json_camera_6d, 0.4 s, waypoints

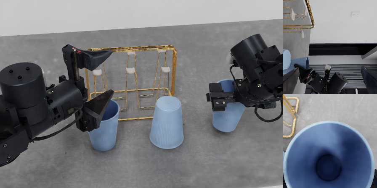R 210 22 803, -16 26 95, 98 -4 18, 74. L -62 -37 649, 65 -45 61, 1 -80 -60, 86. Camera 598, 0 -80 -61
{"right": {"position": [0.210, 0.022, 0.803], "rotation": [-0.086, -0.964, 0.252, 0.983, -0.041, 0.179], "gripper": 0.074}, "left": {"position": [-0.062, -0.037, 0.649], "rotation": [-0.758, -0.400, 0.515, 0.010, -0.796, -0.605], "gripper": 0.086}}

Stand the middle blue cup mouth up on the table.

{"right": {"position": [0.211, 0.032, 0.814], "rotation": [-0.120, -0.967, 0.227, 0.987, -0.092, 0.129], "gripper": 0.034}, "left": {"position": [-0.062, -0.037, 0.649], "rotation": [-0.758, -0.399, 0.516, 0.009, -0.798, -0.603], "gripper": 0.088}}
